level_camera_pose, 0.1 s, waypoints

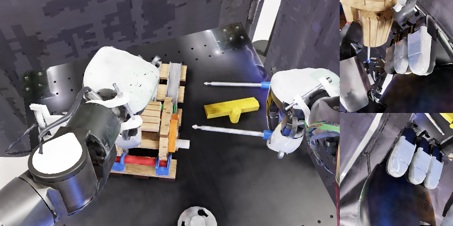R 166 587 289, -51 86 -2, -12 -10 -99, 11, tips 33 88 68, 33 51 73, 25 75 6, 39 75 -6, 52 74 -22. L -58 551 310, 27 95 15, 11 -18 98, 45, tips 22 -103 71, 21 -32 73, 23 -72 9, 39 -70 -3, 56 -67 -12. Camera 698, 0 87 49, 100 0 0
R542647322449586498488490401011t500500500i500500500m500500500r500500500l500500500 L486638327527595515511482598045t500500500i500500500m500500500r500500500l500500500

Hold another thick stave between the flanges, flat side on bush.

R542647322449586498488491401000 L486641328526596515512482598000t500499500i500501500
